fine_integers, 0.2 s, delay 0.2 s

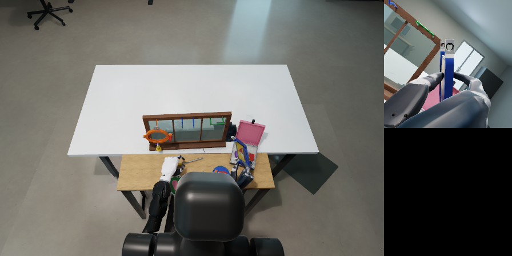R 397 -186 218, 94 10 32, -12 -79 60, 13, tips 1 94 166, 1 131 180, -12 97 120, -32 101 120, -51 103 118. L 445 88 77, 41 -57 -71, 89 9 45, 24, tips -13 110 155, -14 159 161, 5 116 106, 20 117 104, 41 119 104. Camera -81 41 1200, 56 1 -83, 3 -100 1
39697,-18606,21829,14778,6231,21359,1283,112,9410,16614,129,13135,17969,-1199,9666,12011,-3215,10082,11971,-5059,10312,11844,44542,8841,7749,17229,16160,-1211,2438,-1319,11045,15530,-1356,15916,16105,477,11588,10637,2016,11661,10363,4112,11918,10438

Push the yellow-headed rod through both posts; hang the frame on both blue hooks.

39696,-18603,21828,14795,6249,21346,0,137,9333,16649,130,13100,17957,-1199,9666,12011,-3215,10082,11971,-5059,10312,11844,44480,11669,5437,15821,17630,-2181,3131,-1316,11084,15516,-1351,15855,16096,473,11590,10625,2016,11661,10363,4112,11918,10438
